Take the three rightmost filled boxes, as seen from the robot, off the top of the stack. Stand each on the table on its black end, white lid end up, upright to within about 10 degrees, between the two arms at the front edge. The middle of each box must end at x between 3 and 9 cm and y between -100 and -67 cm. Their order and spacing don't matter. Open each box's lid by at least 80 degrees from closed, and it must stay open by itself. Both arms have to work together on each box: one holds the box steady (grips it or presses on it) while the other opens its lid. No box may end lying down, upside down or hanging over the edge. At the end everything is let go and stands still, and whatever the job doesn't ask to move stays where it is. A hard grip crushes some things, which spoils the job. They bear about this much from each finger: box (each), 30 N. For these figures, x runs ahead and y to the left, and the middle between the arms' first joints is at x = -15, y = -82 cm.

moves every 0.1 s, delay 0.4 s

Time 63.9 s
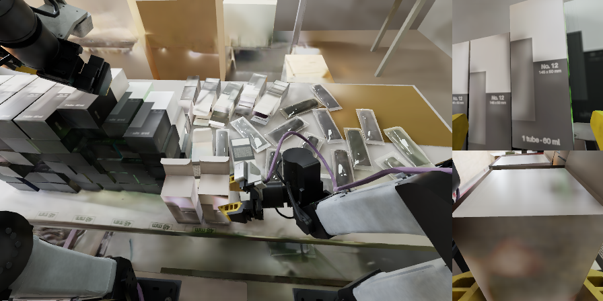C552 R488612302402520505506502600048 L422554335476583550594533490093

R500501500500500500532 L500520499
R512493501501500500520 L500529498501500501500
R522482503503501501500 L500528497
R531474502503500502500 L500519500505500501500
R535471501503500503500 L500513502506500501500
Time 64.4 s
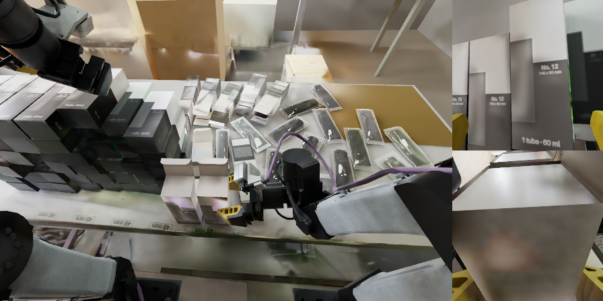C552 R488614300402521504505505600079 L422557335476584549594533490093

R535471500496500504500 L501507503505500501500
R534468502491501505500 L503506502504500501500
R528470501490500506500 L503503500
R528467501487501507500 L505503498
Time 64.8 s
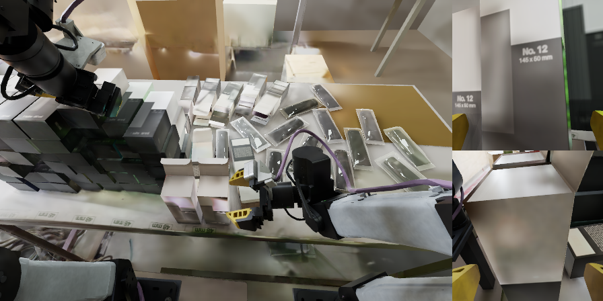C552 R496610301403521507509506599079 L422567334476584548594533489093

R529466501484502508500 L509503497
R524469500487502507500 L510503497
R519467502485503509500 L511503496500500499500
R516468502480504510500 L511503495
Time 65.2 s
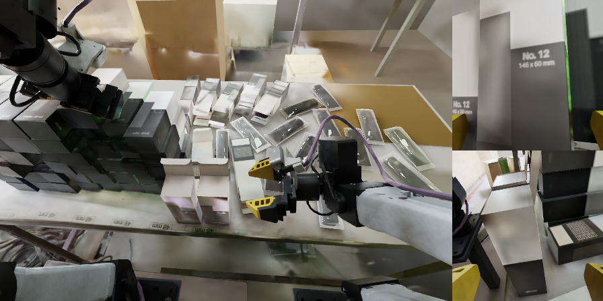C552 R506603304402519510513517598079 L422568335475583550594534491093

R513463510478506511500 L513504494
R509459516478507511500 L514504493499500498500
R504459518477508511500 L516505494500498495500
R504455522478509511500 L517505494501495491500
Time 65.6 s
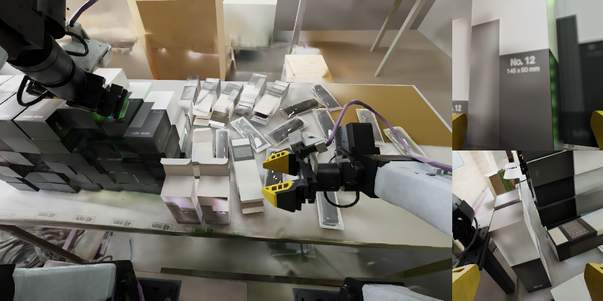C552 R513596306402516512517535592079 L424567335475582551594534491093

R504455524478510511500 L518506495502492488500
R504456526477509510500 L519506496503491485500
R504457526477510510495 L515506495503490484500
R504456527478511508495 L511507495504491484500
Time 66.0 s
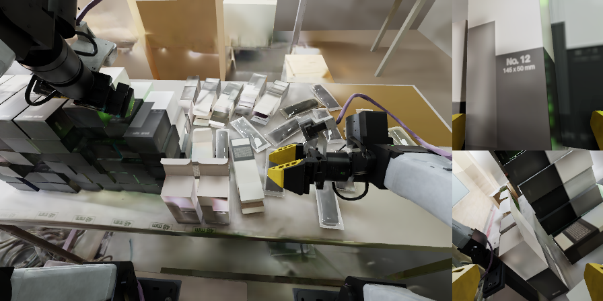C552 R515587310402512517521558579079 L428567336475582552594532494093

R504454528482511507495 L506507494504492484495
R504455526486510506500 L503506494504494486495
R503462522488509505500 L500504495504495488492
R503472516493507504500 L501503497503497491492
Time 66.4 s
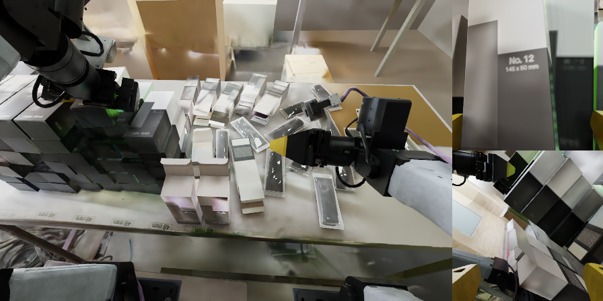C552 R516580316403508523520581555075 L430568336479582553597522506093

R503475514496506503500 L501502498503498493492
R503476513498506502500 L501502498503498493492
R503475513499505501500 L500502497503499494493
R503474513501505501500 L501502497502499494500
